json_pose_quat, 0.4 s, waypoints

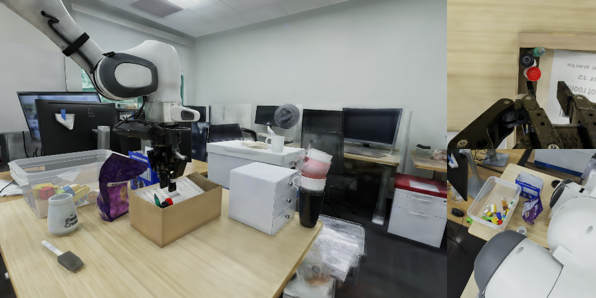R 506 -168 152, 4 -1 -100, 5 100 -1, 32. Camera 138 -597 360, 81 56 -19, 57 -82 3
{"arm": {"position": [0.506, -0.168, 0.152], "rotation": [0.023, 0.024, 0.999, -0.003], "gripper": 0.032}}

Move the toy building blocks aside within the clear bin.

{"arm": {"position": [0.410, -0.024, 0.195], "rotation": [-0.098, -0.119, 0.987, -0.035]}}
